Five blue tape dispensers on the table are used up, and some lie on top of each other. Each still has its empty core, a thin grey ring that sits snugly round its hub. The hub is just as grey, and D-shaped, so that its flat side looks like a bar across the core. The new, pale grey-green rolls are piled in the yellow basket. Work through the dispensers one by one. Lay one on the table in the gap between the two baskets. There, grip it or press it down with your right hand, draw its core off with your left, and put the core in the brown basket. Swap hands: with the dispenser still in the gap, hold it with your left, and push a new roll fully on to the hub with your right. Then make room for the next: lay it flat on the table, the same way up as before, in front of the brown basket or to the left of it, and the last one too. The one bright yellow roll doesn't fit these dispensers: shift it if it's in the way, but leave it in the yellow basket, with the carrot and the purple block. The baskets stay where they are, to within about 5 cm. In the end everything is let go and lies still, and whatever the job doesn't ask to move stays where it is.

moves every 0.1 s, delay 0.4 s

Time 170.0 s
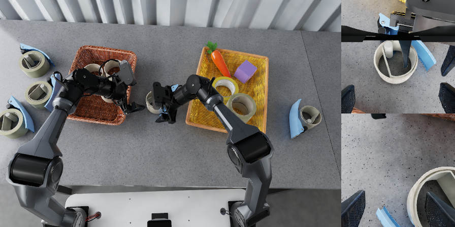C567 R497707335441580492489502599064 L482688343563574524536499407096

R524479535504516502500 L509510507501502498500
R525483537505516502500 L507507505
R517486528505512501500 L505504503
R514489527506510501500 L504503502
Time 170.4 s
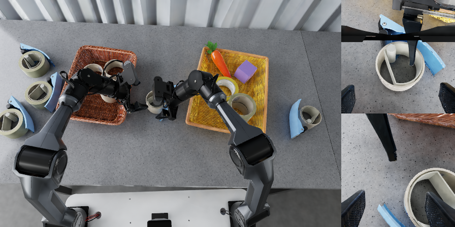C567 R499699338440580497498503600064 L485693346567571523533499406096

R512490527506510501500 L504502501
R513491529507510501500 L503502500
R511493527506509501500 L503502500
R509495525506508501500 L503502500
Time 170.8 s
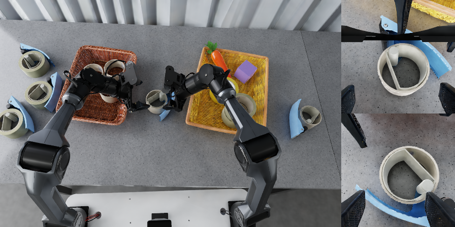C567 R506698345440580503511504599064 L486695347567570523532500405096

R507497523506507500500 L502502500
R506497522506506500500 L502501500
R506497521506505500500 L501501500
R506496521506505500500
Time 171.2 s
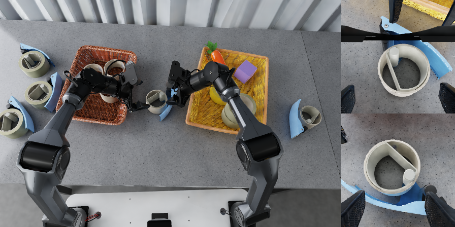C567 R509697350441580509520504598064 L486695348567570523532500405096

R506496521506505500500
R504496520507505500500
R503495517507503500500
R501494515507502500500
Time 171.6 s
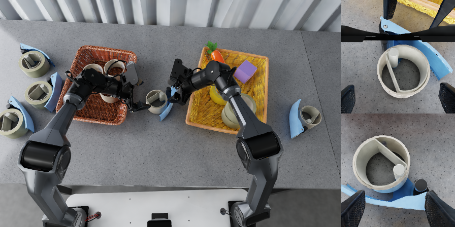C567 R511698353441580511525504597064 L486695348568570523532499405096

R501494513506502500500
R501494513506502500500
R501494513506502500500
R501495511505501500500
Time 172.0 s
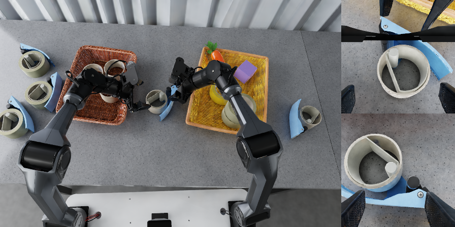C567 R512698355442580513527504596064 L486695348568570523532499405096

R501496508504501500500
R501498504
R500499502
hold
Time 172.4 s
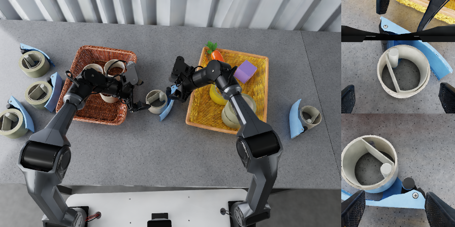C567 R512698357442580517529501596064 L486695348568570523532499405096

hold
hold
R500500499500500500460 L510503500500505502500
R500500499500500500460 L521506500499509505500
